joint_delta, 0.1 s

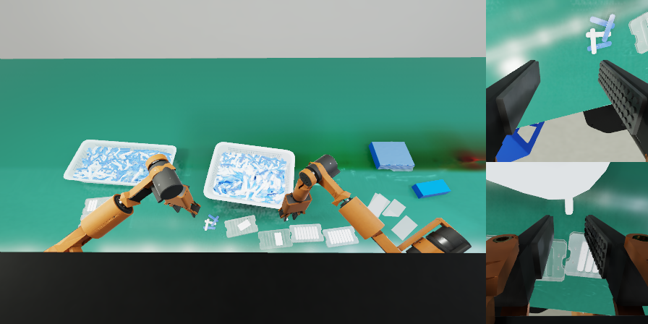R joints 127 -82 -133 -68 29 93 24, 364 -179 56, 0 -1 -100, 18 -98 1, 29. L joints -99 -86 144 -107 -10 109 -40, 350 204 154, 0 0 -100, -30 -96 0, 54. Torso joints 67. Base. Camera 60 0 944, 53 0 -85, 0 -100 0

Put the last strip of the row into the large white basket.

R500499498509499491498499 L500500500500500500500499 B500500500
